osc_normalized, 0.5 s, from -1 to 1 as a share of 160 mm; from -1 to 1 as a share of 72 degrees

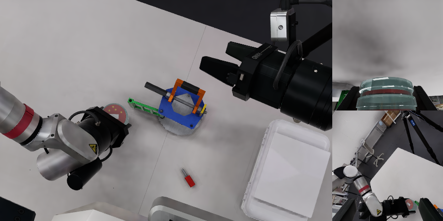R 365 -5 461, 16 94 -31, 62 -34 -71, 87. L 250 194 44, 49 -11 -86, 23 97 0, 72. Camera 165 19 1067, 15 5 -99, 33 -94 0

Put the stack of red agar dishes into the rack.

[0.000, 0.000, 0.000, 0.000, 0.000, 0.000, -1.00, -0.039, -0.180, -0.003, 0.000, 0.000, 0.000, -0.24]
